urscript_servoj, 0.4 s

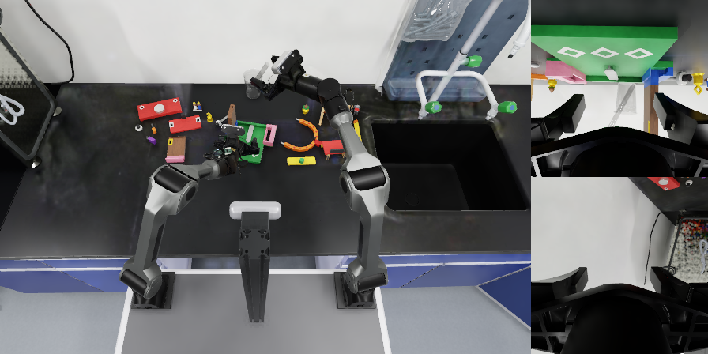R joints 13 119 -115 71 40 -83, 547 -32 366, 62 75 -21, -78 60 -18, 81. L joints -31 130 -75 -41 -23 27, 522 51 66, 85 -20 -49, 22 98 -3, 86. Camera -199 -12 1038, 50 -2 -87, -1 -100 2
servoj([0.2314, 2.0810, -2.0145, 1.2317, 0.6921, -1.4564]) # right
rq_move(14) # right
servoj([-0.5387, 2.2607, -1.3161, -0.7148, -0.4067, 0.4744]) # left
rq_move(1) # left

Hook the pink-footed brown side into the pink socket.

rq_move(13) # right
servoj([-0.4520, 2.0501, -1.0869, -0.5987, -0.1638, 0.3843]) # left
